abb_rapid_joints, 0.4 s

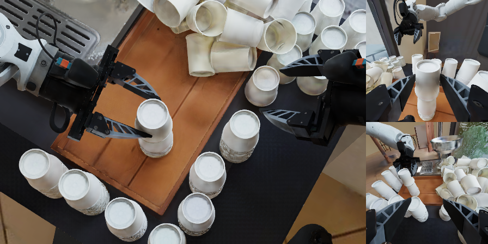R joints -29 -31 17 -98 57 24 42, 429 -60 188, 12 81 -57, 96 -25 -15, 70. L joints 23 -32 8 -75 -64 -26 -71, 369 125 147, -17 -94 -30, -98 18 0, 49. Camera 143 28 959, 27 5 -96, 19 -98 0
T_ROB_R: MoveAbsJ [-28.8,-30.6,16.6,-98.1,57.0,24.3,42.2], vmax, fine, tool0;
T_ROB_R: g_MoveTo 69.8;
T_ROB_L: MoveAbsJ [22.7,-31.9,8.3,-75.1,-64.1,-25.8,-70.8], vmax, fine, tool0;
T_ROB_L: g_MoveTo 49.4;

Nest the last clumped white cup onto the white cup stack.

T_ROB_R: g_MoveTo 70.8;
T_ROB_L: MoveAbsJ [24.1,-33.5,8.4,-72.0,-65.1,-27.5,-71.8], vmax, fine, tool0;
T_ROB_L: g_MoveTo 46.5;
